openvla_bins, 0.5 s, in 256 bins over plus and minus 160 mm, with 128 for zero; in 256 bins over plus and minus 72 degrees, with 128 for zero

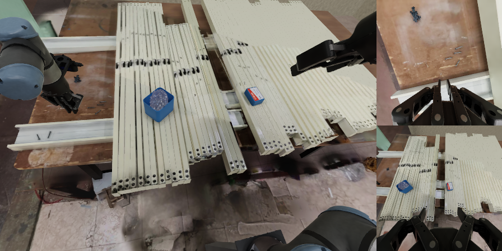R 263 -120 391, -17 8 98, 97 -14 18, 87. L -437 -59 679, -11 53 84, 99 14 4, 19. Camera 657, 10 -53 -84

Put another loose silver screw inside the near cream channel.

128 128 128 128 128 128 254 140 134 159 125 143 153 57
